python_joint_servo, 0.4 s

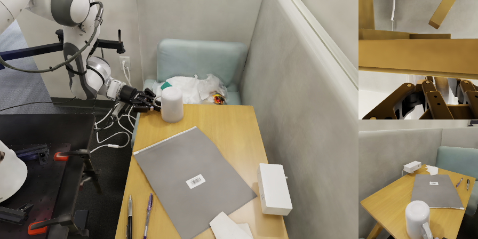R joints 58 69 10 -98 -95 89 165, 410 387 25, 90 -39 -18, 40 92 1, 28. Camera 435 -380 713, 5 70 -71, 100 -8 0
arm.servo_j([1.009, 1.205, 0.182, -1.711, -1.665, 1.553, 2.888])
arm.gripper.move(0.028)

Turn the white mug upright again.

arm.servo_j([1.013, 1.216, 0.193, -1.703, -1.651, 1.536, 2.880])
arm.gripper.move(0.040)
